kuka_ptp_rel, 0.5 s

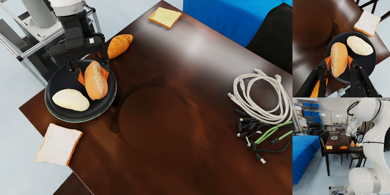R joints -7 -28 -74 -22 -26 43, 699 -135 42, 35 -21 -91, -51 -86 0, 70. Camera 1087 -282 633, -31 33 -89, 74 68 0

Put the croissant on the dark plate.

PTP_REL {A1 -0.05, A2 0.15, A3 -0.13, A4 0.69, A5 -0.27, A6 -1.10}
GRIP(92.5)
